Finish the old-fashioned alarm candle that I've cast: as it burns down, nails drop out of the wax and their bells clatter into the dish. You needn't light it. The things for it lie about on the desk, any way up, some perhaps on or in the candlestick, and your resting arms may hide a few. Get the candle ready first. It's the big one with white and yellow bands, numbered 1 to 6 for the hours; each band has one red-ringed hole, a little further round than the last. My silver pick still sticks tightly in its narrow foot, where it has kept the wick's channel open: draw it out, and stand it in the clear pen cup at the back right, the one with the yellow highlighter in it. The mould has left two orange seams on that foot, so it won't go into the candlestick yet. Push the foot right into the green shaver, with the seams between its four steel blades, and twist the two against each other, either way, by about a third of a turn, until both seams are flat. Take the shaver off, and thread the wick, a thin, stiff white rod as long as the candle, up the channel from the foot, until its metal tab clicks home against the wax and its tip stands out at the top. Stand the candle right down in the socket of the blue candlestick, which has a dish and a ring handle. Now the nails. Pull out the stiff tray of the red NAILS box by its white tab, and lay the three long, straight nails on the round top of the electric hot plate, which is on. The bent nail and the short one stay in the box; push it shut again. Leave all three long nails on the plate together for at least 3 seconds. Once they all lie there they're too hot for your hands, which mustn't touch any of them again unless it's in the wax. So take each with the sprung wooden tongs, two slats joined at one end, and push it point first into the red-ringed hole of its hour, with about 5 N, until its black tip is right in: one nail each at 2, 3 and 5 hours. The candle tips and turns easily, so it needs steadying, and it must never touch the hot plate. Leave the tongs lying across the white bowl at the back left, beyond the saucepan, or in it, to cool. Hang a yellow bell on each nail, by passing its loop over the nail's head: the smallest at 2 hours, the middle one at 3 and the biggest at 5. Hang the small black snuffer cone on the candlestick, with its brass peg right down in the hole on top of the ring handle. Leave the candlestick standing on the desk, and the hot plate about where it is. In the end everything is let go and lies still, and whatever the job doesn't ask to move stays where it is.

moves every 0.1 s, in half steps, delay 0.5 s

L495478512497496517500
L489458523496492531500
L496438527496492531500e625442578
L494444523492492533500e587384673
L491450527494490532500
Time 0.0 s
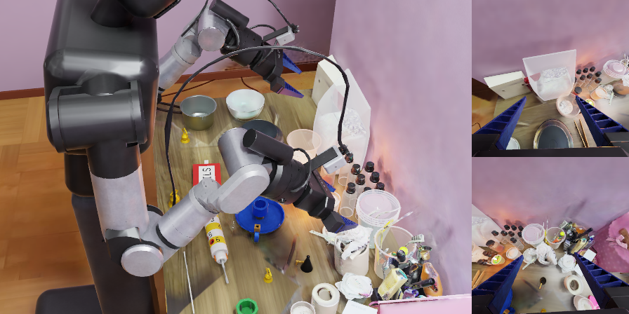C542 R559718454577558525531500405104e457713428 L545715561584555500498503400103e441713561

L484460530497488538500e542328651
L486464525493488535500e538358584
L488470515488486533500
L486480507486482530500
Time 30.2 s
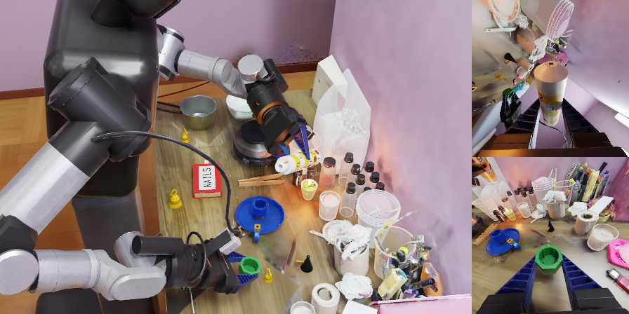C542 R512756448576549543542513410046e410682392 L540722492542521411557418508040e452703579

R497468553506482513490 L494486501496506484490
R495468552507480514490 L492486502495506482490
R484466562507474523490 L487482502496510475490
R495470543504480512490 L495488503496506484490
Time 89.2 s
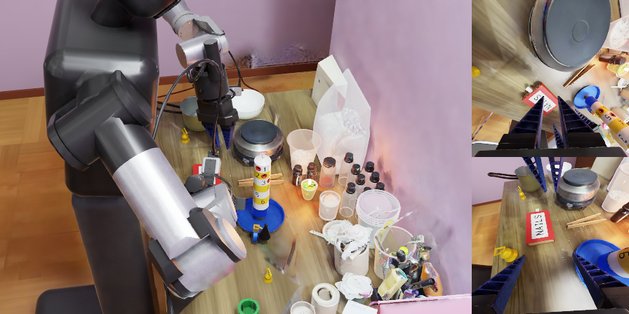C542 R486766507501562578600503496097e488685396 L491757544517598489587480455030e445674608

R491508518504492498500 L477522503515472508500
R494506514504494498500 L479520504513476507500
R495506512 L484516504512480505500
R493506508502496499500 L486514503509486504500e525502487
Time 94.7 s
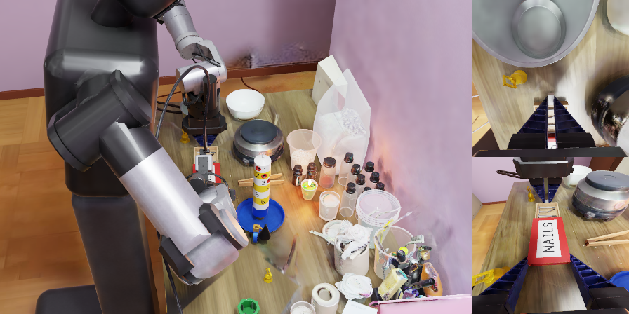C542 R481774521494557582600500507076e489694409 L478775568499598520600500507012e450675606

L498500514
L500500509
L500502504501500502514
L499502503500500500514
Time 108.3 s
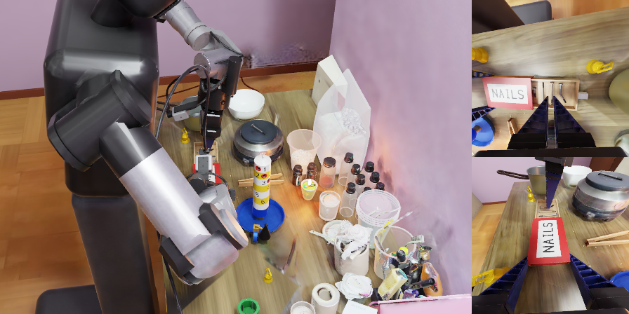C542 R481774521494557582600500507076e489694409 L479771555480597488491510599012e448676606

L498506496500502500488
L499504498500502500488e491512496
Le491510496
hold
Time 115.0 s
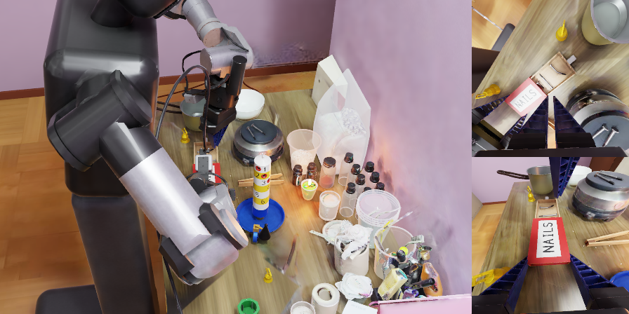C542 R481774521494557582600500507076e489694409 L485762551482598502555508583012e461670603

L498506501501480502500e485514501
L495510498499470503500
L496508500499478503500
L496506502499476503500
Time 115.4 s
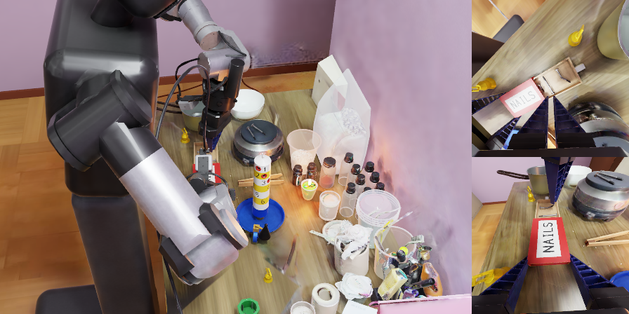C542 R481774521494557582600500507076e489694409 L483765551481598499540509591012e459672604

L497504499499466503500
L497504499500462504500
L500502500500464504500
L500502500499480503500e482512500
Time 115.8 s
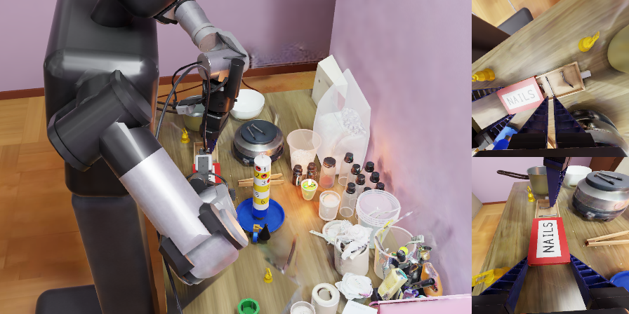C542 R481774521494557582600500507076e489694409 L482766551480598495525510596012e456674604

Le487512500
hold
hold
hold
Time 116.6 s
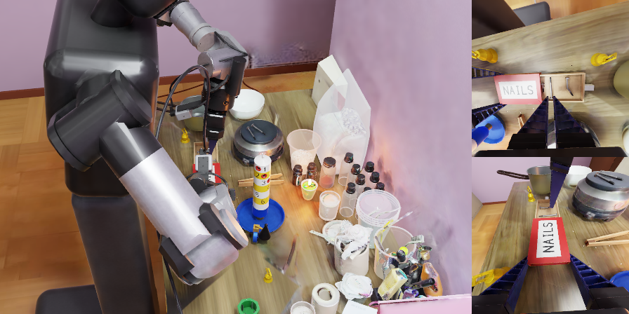C542 R481774521494557582600500507076e489694409 L481767551479597489497510599012e452676604

L496512497e483522493
L499512498e482524491
L498512501
L498510501
L500510500
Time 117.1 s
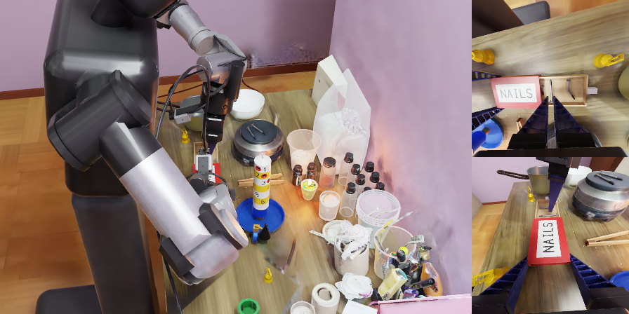C542 R481774521494557582600500507076e489694409 L480770551479597490497510599012e451678604

L499510498
L499506498500500500488e488514495
L497504499500500500488e489512496
hold
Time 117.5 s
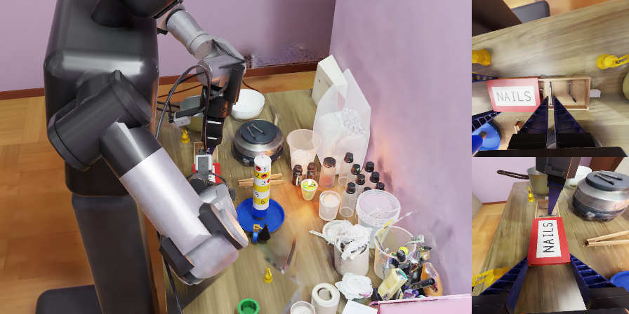C542 R481774521494557582600500507076e489694409 L480772550479597490497510599012e449681602

hold
hold
hold
hold
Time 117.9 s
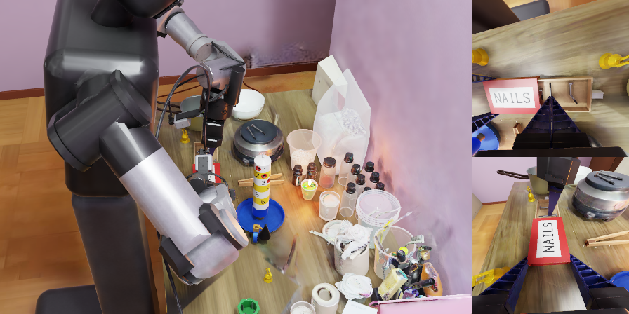C542 R481774521494557582600500507076e489694409 L480773550479597489497510599003e449683602

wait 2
L506464504500502500497
L510428506500504500497
L542414517500514496497
L560418526500524496497e530472505
L579430532499528494497e538478496
L585442531497528495497
L581464531499524498497
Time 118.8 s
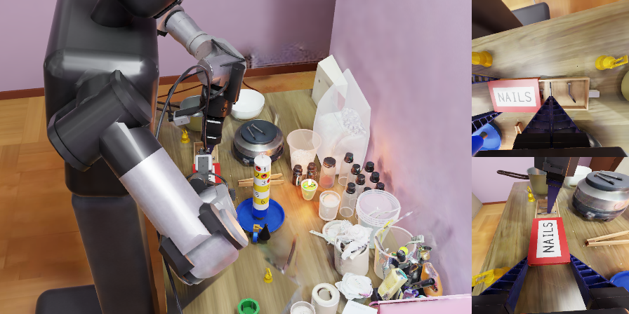C542 R481774521494557582600500507076e489694409 L481767551479597490498510599003e450680603

L574482528500518500497
L564490524501516502497
L564490524501518502497
L561490523501516502497
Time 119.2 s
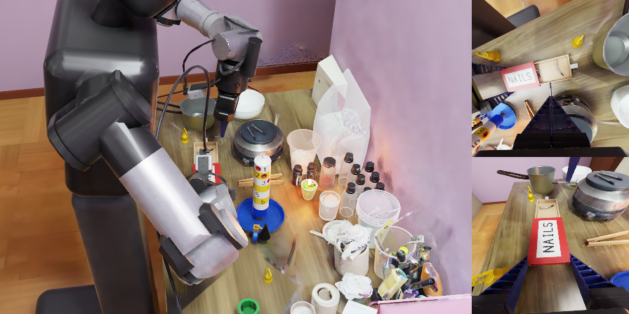C542 R481774521494557582600500507076e489694409 L494752557479598493519511597003e457675603

L551490521501512502497e544476480
L538494514501510502497e535474485
L530506514503506501497
L520516508501506502497
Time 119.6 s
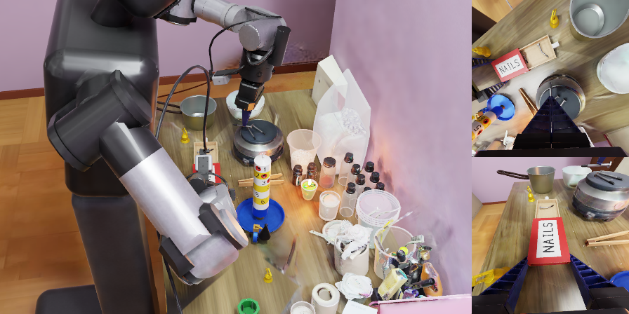C542 R481774521494557582600500507076e489694409 L509749562478598496534511593003e466672600

L514516506
L513512504500502500497
L513510503
L510510502500502500497e511490495
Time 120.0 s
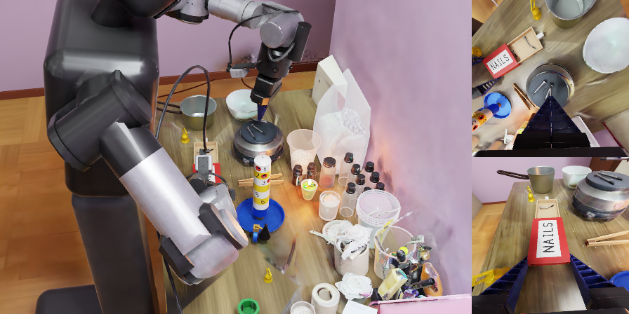C542 R481774521494557582600500507076e489694409 L518749566477597499541511591003e473670596

L505506502e508486498
L502504504
L501508502
L500510500
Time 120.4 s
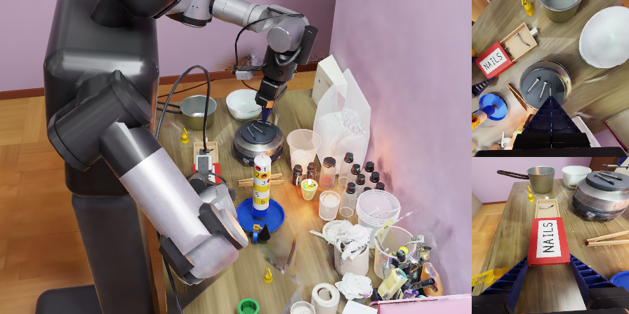C542 R481774521494557582600500507076e489694409 L520752567477597500543511590003e476670594

L499508498
L499504498500500500514
L499502498500500500512
L499502498500500500508
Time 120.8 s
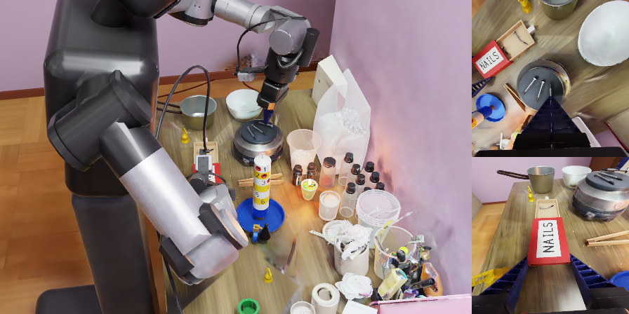C542 R481774521494557582600500507076e489694409 L521753567477597500544510589003e477669593

hold
hold
hold
hold
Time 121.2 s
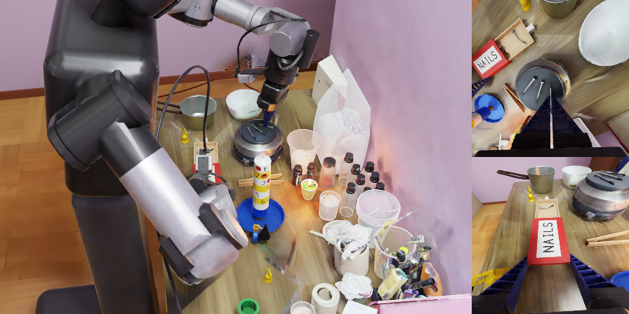C542 R481774521494557582600500507076e489694409 L521754567477597500544510589013e476669593

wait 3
L481480507496506500500
L462462513492512502500
L446478522491516500500
L437504523489518501500
L433512523490518503500
L438516520489518501486
L437522518490520498486
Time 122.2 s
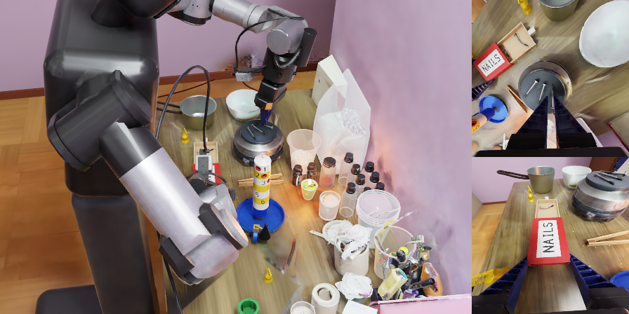C542 R481774521494557582600500507076e489694409 L517751568476597498547513587014e473668596

L437524518493518499500
L443530515496518500500
L445538516497520499500
L445540514498518501500
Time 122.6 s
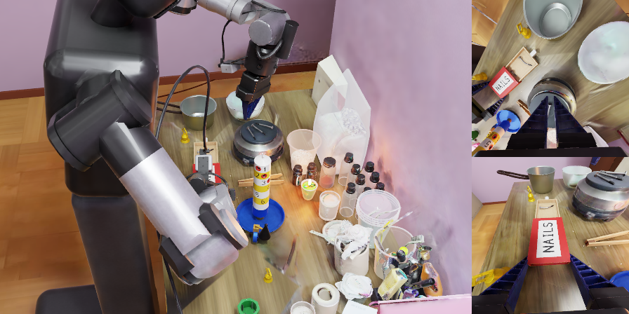C542 R481774521494557582600500507076e489694409 L504753573476597494559520578003e463666604

L445538514501516502500
L451534514501514502500
L459528512501512502500
L470522511501510502500
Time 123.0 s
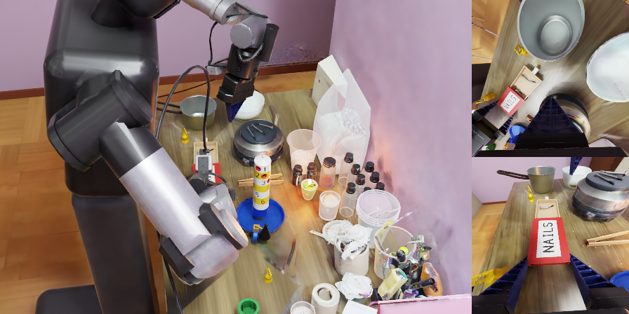C542 R481774521494557582600500507076e489694409 L493760576476597493570522568000e454665608

L477514507500506500500
L486514503
L489516501501504502500
L492516497
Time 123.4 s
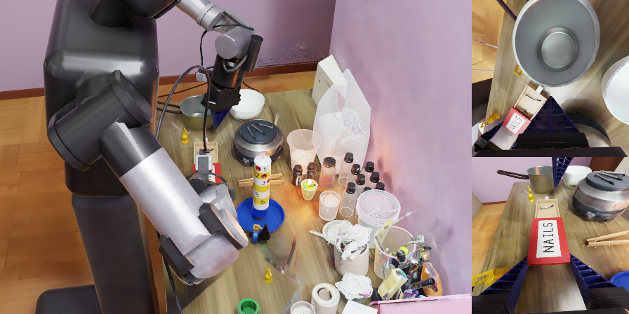C542 R481774521494557582600500507076e489694409 L483767578475597496577522560000e449665610

L494512501
L494512501
L494512501500502500500
L494510501
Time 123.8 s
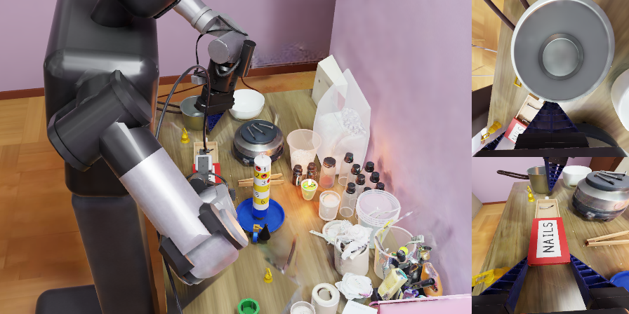C542 R481774521494557582600500507076e489694409 L480770578474597497579523557000e448666610

L496510500
L496508500
L498504501
hold
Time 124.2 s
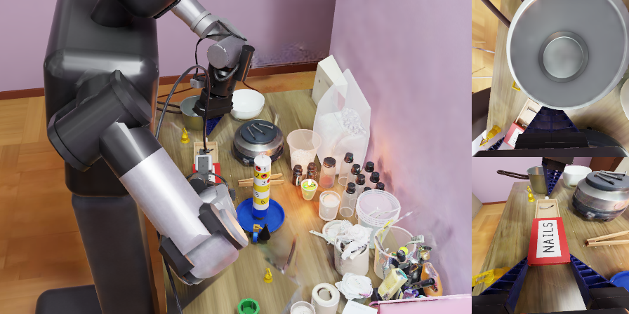C542 R481774521494557582600500507076e489694409 L478773578474597498579523557000e448668609

hold
hold
L502500490
L503500479
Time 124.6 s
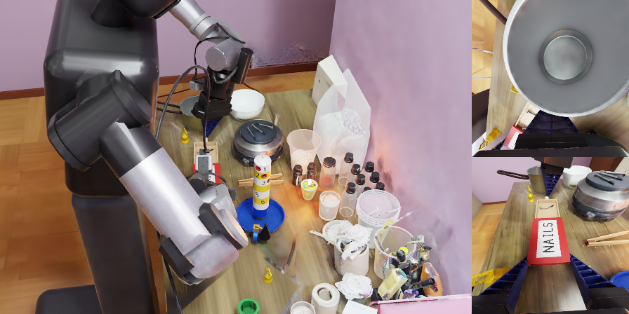C542 R481774521494557582600500507076e489694409 L478774578474597498580523556000e448669609

L503498453
L505498435
L504498428
L504498442
L503498453
L502498472
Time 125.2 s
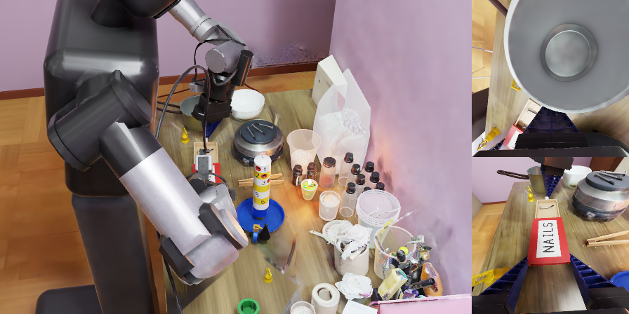C542 R481774521494557582600500507076e489694409 L478774574474597498579522557000e449671608

L501500479
L500500478
L501498475
L501498479
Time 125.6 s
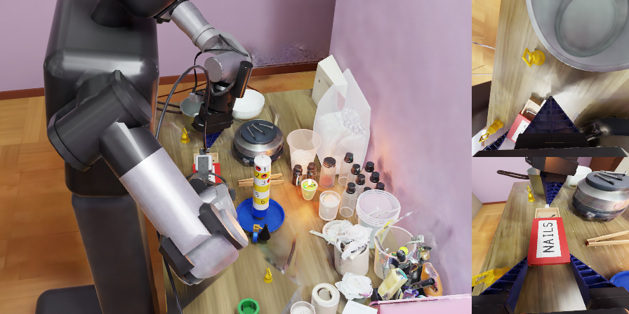C542 R481774521494557582600500507076e489694409 L479774562474597498579523557000e453675605

L501498484e500516491
L502498486e500514491
L501500484
L502500486
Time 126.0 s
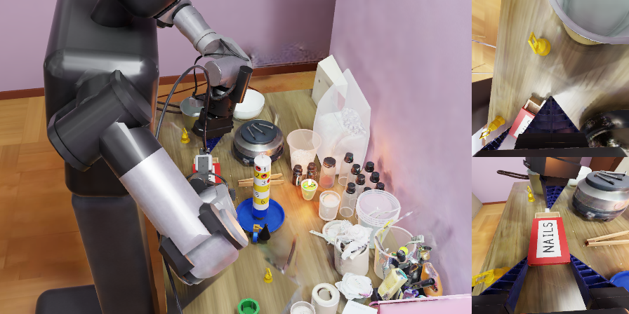C542 R481774521494557582600500507076e489694409 L479774557474597498579523557000e454678603

L502498486
L500498491
L500498496
hold
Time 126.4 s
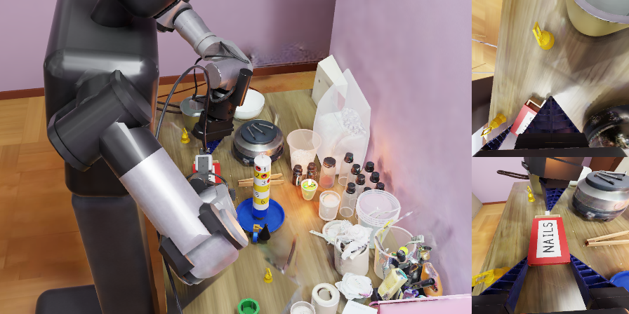C542 R481774521494557582600500507076e489694409 L479774555474597498579523557000e455680602

hold
L502498495
L500500491
L501500488
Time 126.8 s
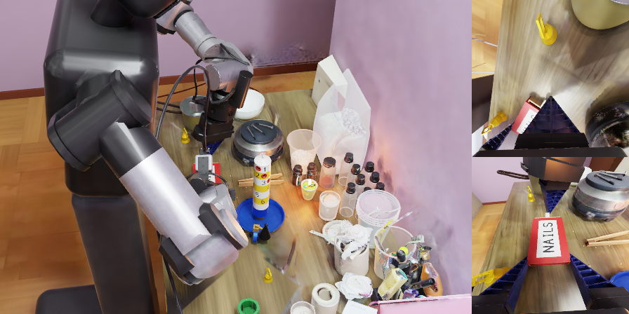C542 R481774521494557582600500507076e489694409 L479774553474597498579523556000e455680601

L502500490
L502500490
L501500488
L502500490
L502500490
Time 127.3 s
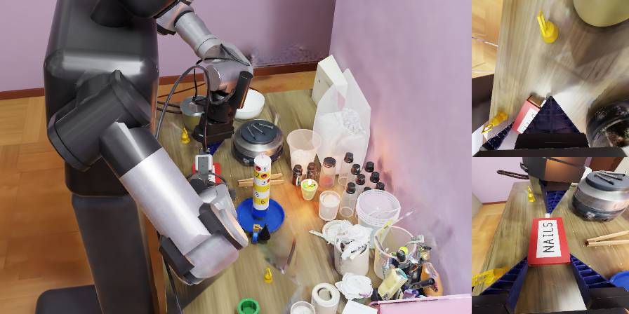C542 R481774521494557582600500507076e489694409 L479774552474597498579523556000e456681601

L502500490
L502500490
L500500491
L500500491
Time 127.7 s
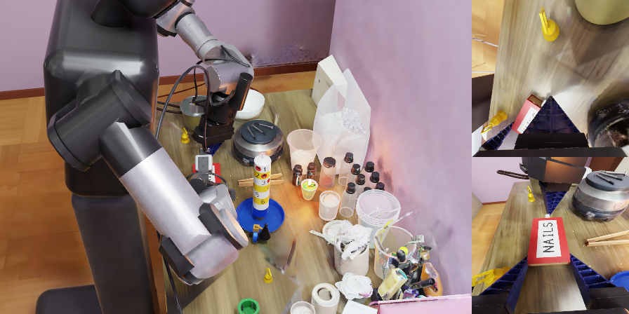C542 R481774521494557582600500507076e489694409 L480774552474596499579522557000e456681600

L502500490
L502500490
L500500496
L500500500
L500500504
L499498507
R500500500500500500521 L499498507
R500500500500500500521
R500500500500500500517
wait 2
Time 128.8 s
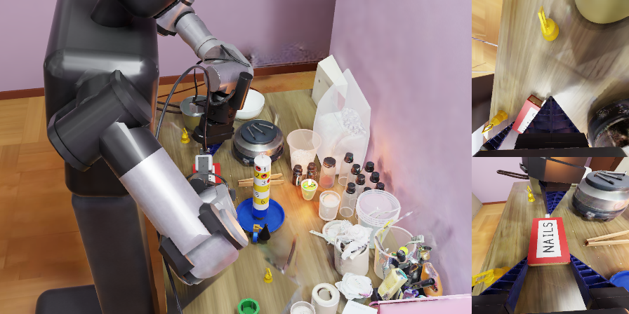C542 R481774521494557582600500507076e489694409 L479774552474597498580523556000e456681600

hold
hold
hold
hold
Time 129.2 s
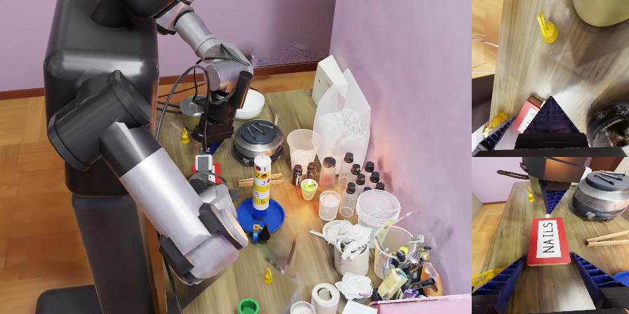C542 R481774521494557582600500507095e489693408 L479774552474597498579523556000e455679602

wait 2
R504474482 L504482507496492493500
R507448465503502501500 L505464515491484487500
R524454454511504504500 L505472511489482483500
R536468451520508508500 L505486502489480483500
R536486455514508506500 L503492501491484487500
R533490454513510504500 L504492500493484486500
R537484448518512504500 L504492496489480483500
R533494450513510504500 L502494495491484487500
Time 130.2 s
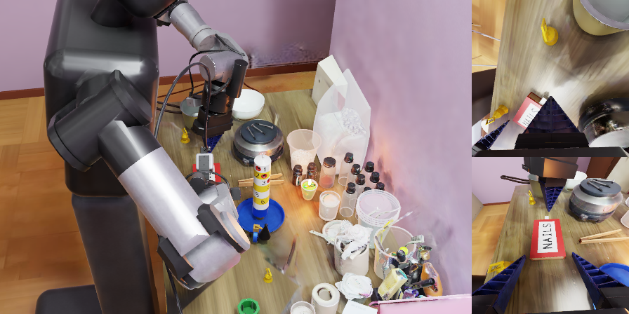C542 R483766516494554584600501506095e489689402 L481769554483598491576519562000e449675606

R528490450514514502500 L504496494493482486500
R529484443518520500500 L506492486491478482500
R520494454511514499500 L499494489495486489500
R517492462510516497469 L501496484494484487500
